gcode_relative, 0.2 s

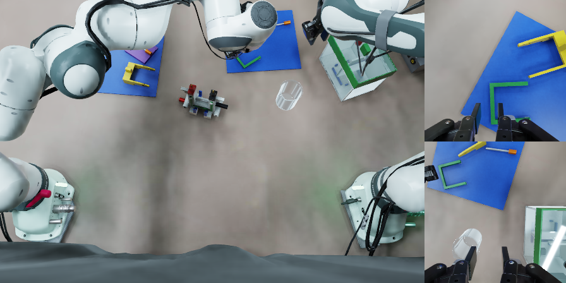R 411 -305 263, 0 0 -100, 36 -93 0, 37. L 476 -94 83, 29 8 -95, 53 -85 9, 25. Camera -172 1 1146, 29 0 -96, 1 -100 1

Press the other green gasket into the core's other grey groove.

T1 G91 G1 X0.0 Y0.0 Z0.0 A0.0 B0.0 C0.0 S37.1
T2 G91 G1 X1.0 Y-4.2 Z-1.8 A-0.2 B0.3 C0.9 S25.9
